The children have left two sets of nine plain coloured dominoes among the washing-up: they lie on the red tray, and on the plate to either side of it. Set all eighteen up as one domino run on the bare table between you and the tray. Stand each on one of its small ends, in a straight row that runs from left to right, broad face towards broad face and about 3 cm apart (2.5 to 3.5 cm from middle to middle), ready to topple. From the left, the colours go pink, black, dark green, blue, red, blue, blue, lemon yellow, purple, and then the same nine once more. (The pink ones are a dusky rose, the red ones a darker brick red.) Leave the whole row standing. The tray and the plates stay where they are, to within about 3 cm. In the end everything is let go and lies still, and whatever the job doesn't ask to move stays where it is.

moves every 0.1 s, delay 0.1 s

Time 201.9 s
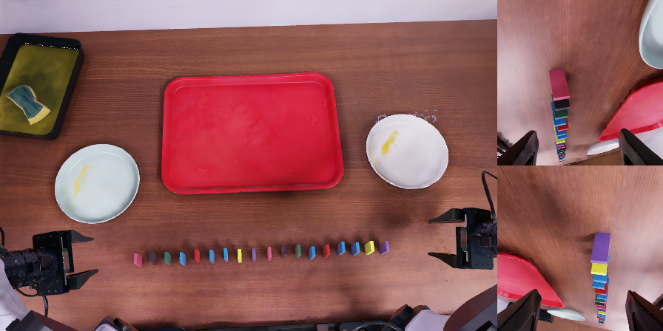C569 R584697291447583518494517402053 L426696281548583528483477596053

hold
hold
hold
hold
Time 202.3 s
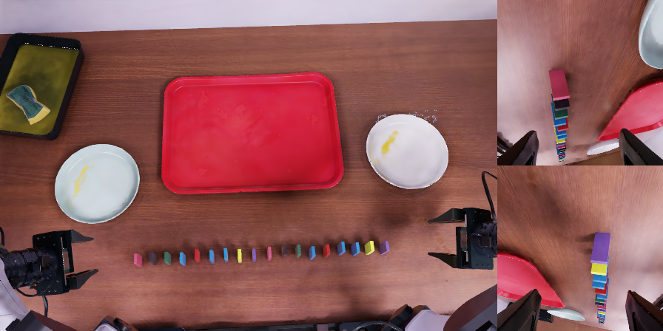C569 R584697291447583518494517402053 L426696281548583528483477596053

hold
hold
hold
hold
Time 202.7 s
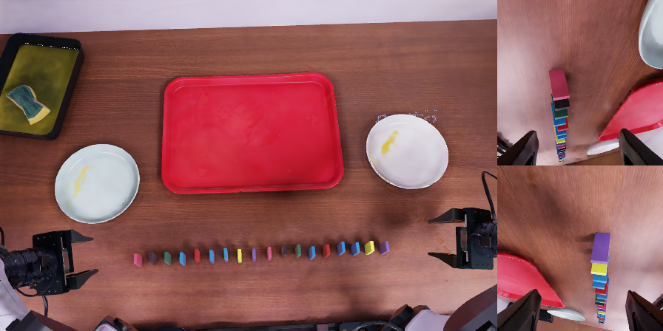C569 R584697291447583518494517402053 L426696281548583528483477596053

hold
hold
hold
hold
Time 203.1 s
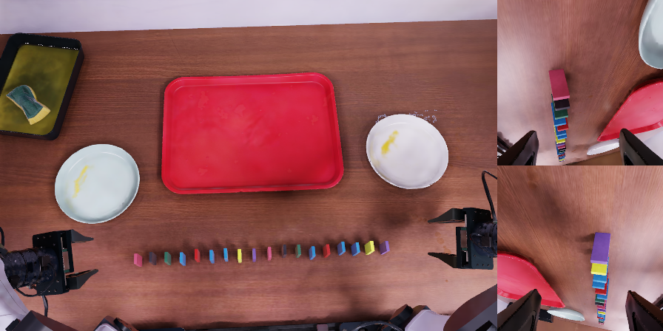C569 R584697291447583518494517402053 L426696281548583528483477596053

done
